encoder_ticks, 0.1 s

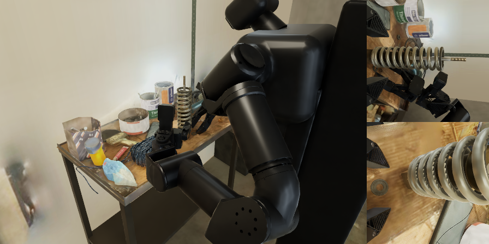R joints -3 -51 26 -133 -19 56 32, 350 -111 25, 27 56 -79, 90 -43 1, 59. L joints 46 29 13 -140 21 4 -46, 278 99 176, 49 -85 -17, -86 -50 0, 60. Camera -261 720 648, 55 -67 -49, -77 -63 0
2009,1470,2346,529,1832,2687,2412,59,2575,2376,2190,460,2284,2093,1526,60

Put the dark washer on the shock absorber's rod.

2003,1478,2357,537,1838,2686,2410,58,2575,2376,2190,460,2284,2093,1526,62
